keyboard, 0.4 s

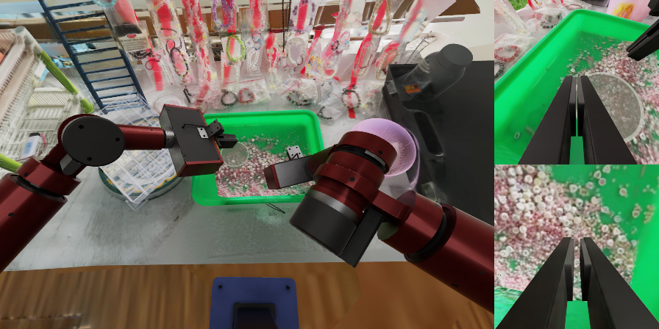R 105 458 184, -8 95 30, 97 0 25, 5. L -44 424 255, 73 60 33, 41 0 -91, 1. Camera 479, 0 91 41, 100 0 0

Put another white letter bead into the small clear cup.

R> a38 r51 w9 i12 q3 j3 x4 L> x1
